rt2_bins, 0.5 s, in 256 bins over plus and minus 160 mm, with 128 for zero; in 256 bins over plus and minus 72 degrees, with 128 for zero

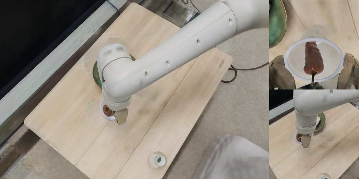R 619 121 146, 8 15 -99, -85 52 1, 109. Camera 458 231 819, 19 -29 -94, -83 -56 0

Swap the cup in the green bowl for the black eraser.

0 125 126 117 128 128 128 104
